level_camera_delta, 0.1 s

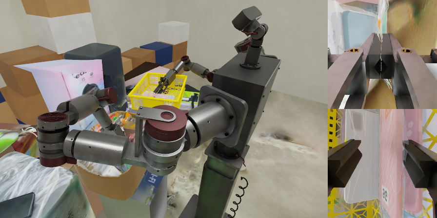R -53 645 1129, -60 47 -64, 13 85 51, 46. L -182 725 647, 30 95 4, 90 -27 -34, 0. Camera 704, 0 56 83, 100 0 0

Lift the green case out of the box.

R504496505500500500501 L499488501500500500499
